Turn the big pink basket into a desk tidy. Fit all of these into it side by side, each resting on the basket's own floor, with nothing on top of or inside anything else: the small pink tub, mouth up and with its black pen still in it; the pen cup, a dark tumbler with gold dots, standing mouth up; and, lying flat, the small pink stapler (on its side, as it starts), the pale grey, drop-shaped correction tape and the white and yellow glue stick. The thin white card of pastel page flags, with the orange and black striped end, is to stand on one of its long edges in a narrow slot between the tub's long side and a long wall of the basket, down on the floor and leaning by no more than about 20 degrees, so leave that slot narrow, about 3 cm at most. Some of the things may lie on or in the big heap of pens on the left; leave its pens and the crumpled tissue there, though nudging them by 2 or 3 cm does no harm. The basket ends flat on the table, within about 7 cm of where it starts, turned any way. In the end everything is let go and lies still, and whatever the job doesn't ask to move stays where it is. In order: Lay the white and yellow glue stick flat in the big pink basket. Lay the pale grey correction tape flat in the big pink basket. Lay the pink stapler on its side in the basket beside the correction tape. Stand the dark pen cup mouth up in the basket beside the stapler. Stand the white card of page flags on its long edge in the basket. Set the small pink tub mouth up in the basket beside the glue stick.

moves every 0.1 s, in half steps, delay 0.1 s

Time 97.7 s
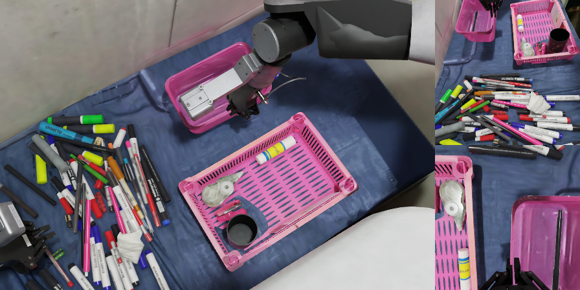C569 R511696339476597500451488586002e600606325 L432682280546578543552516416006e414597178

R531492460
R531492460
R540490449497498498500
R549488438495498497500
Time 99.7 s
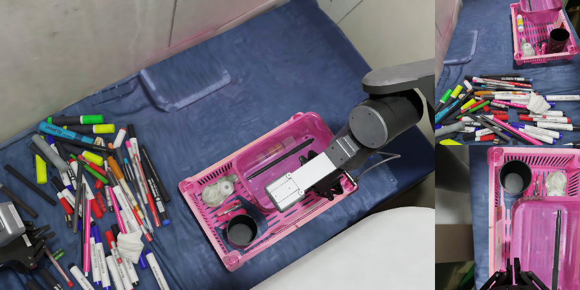C569 R542691300481598491448498585002e629597307 L432682280546578543552516416006e414597178

R504518493
R503516495
R500514496
R501514494
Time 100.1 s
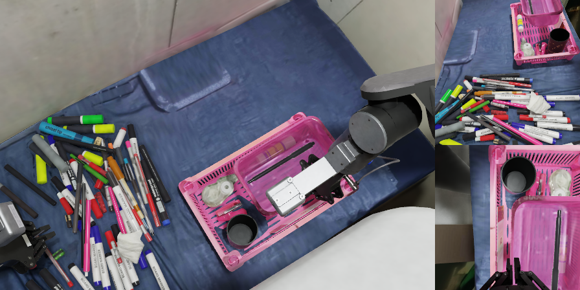C569 R543694300481598491448498585002e629598307 L432682280546578543552516416006e414597178

R501514494
R503512495
R500506496
R500502496
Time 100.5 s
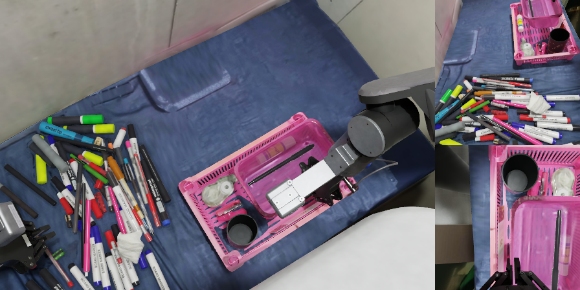C569 R543696299481598490448499585002e628599308 L432682280546578543552516416006e414597178

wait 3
R501526498
R501546498
R503548495
R501540494
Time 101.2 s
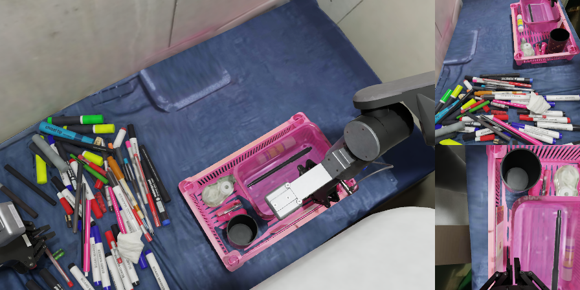C569 R543703299481598490448498585002e627600309 L432682280546578543552516416006e414597178

R500532496
R500526496
R501520498
R501518498
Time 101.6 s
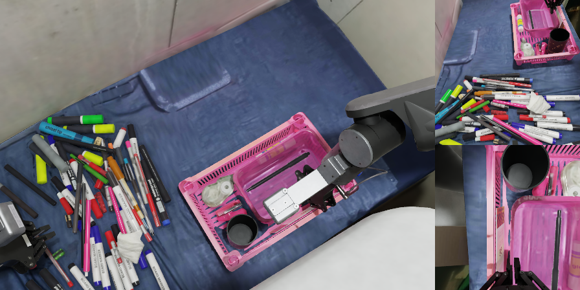C569 R543708299482598490448499585002e625603311 L432682280546578543552516416006e414597178

R501516498
R499514497
R499514497
R498514499
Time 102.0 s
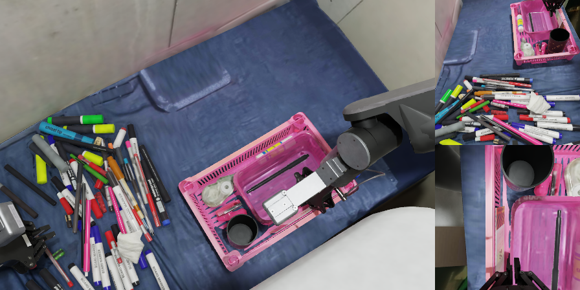C569 R543711299482598490448499585002e624604311 L432682280546578543552516416006e414597178

R499508497
hold
hold
hold
R501500498498500499514
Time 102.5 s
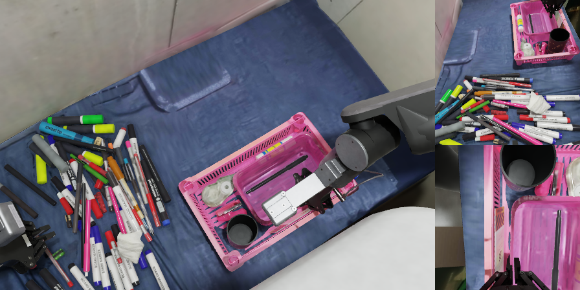C569 R543712299482598490448499585002e623605311 L432682280546578543552516416006e414597178

R501500498498500499509
R500500500498500499506
hold
hold
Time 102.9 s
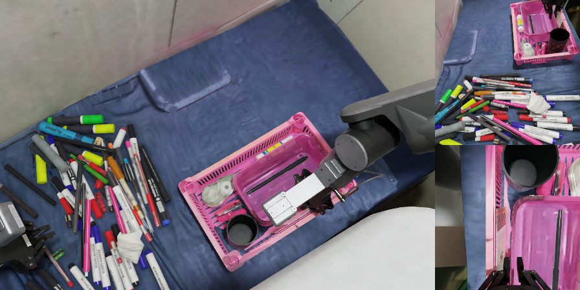C569 R543712299482598489448500585010e624604311 L432682280546578543552516416006e414597178

hold
R499466502
R499430502
R513416513
R532418521
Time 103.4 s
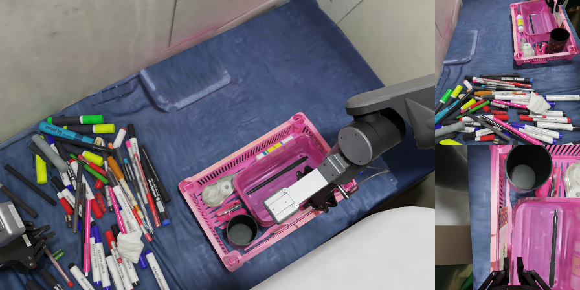C569 R544702298483598488447501585010e627600308 L432682280546578543552516416006e414597178

R550444533
R559466538
R564480534
R565480535
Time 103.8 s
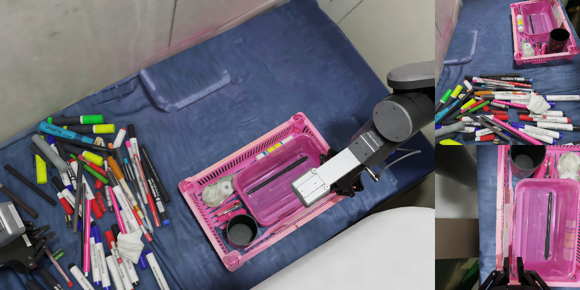C569 R555693304482598488447501585010e636591298 L432682280546578543552516416006e414597178

R567480536
R565482535
R565482535
R566480533
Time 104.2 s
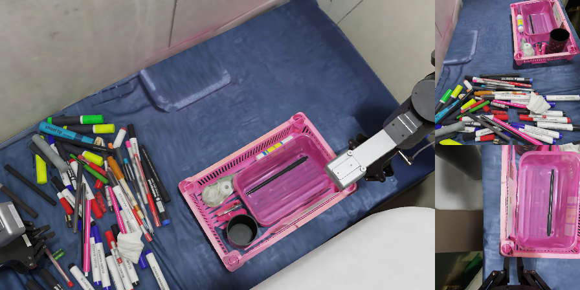C569 R567690309482598488447501584010e641584288 L432682280546578543552516416006e414597178

R562482533e509462461
R540488522e503470479
R536494514
R533492511
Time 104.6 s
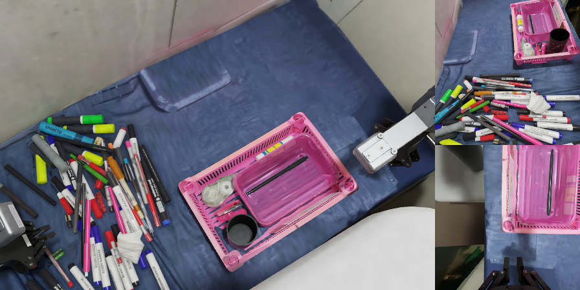C569 R575687314482598489447500585010e643579282 L432682280546578543552516416006e414597178

R533492515
R526494511
R520494510
R518494509
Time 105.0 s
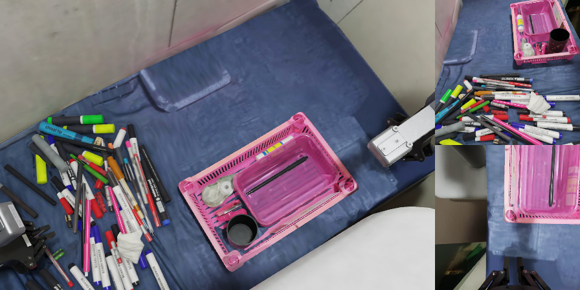C569 R580686316482598489447500585010e643577279 L432682280546578543552516416006e414597178

R516496508
R515496507
R515496507
R514494508
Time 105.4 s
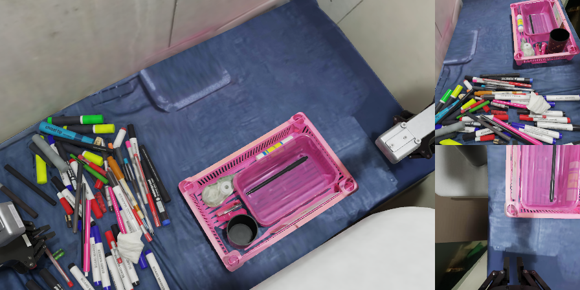C569 R583685317482598489447500585010e644576278 L432682280546578543552516416006e414597178

R509496505
R505498503
hold
hold
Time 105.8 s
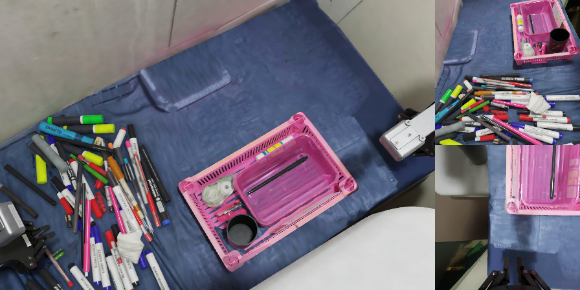C569 R584685317482598489447500585010e644576278 L432682280546578543552516416006e414597178

hold
hold
hold
hold
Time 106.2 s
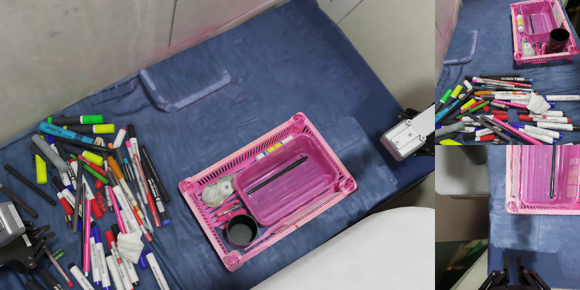C569 R584685317482598489447500585010e644576277 L432682280546578543552516416006e414597178

hold
hold
hold
hold
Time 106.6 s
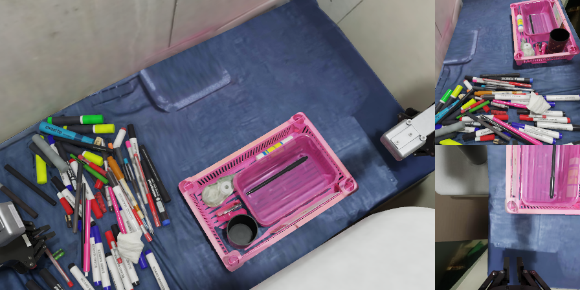C569 R584685317482598489448500585010e644576277 L432682280546578543552516416006e414597178

hold
hold
hold
hold
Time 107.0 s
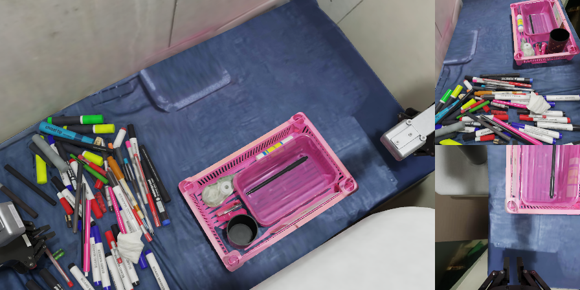C569 R584685317482598489448500585010e644576277 L432682280546578543552516416006e414597178

done
